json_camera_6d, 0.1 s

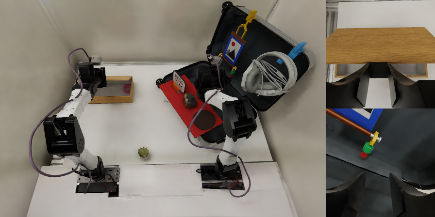R 341 -164 966, 84 -43 34, 50 36 -78, 43. L -335 -156 976, -4 -46 89, 100 -2 3, 30. Camera 950, 2 -52 -86
{"right": {"position": [0.341, -0.164, 0.966], "rotation": [-0.210, -0.827, -0.521, 0.504, 0.365, -0.783], "gripper": 0.043}, "left": {"position": [-0.335, -0.156, 0.976], "rotation": [-0.003, -0.890, -0.456, 0.999, -0.019, 0.030], "gripper": 0.030}}

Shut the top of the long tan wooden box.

{"right": {"position": [0.341, -0.164, 0.966], "rotation": [-0.210, -0.828, -0.521, 0.504, 0.365, -0.783], "gripper": 0.044}, "left": {"position": [-0.336, -0.106, 0.997], "rotation": [0.000, -0.936, -0.352, 0.999, -0.013, 0.032], "gripper": 0.024}}
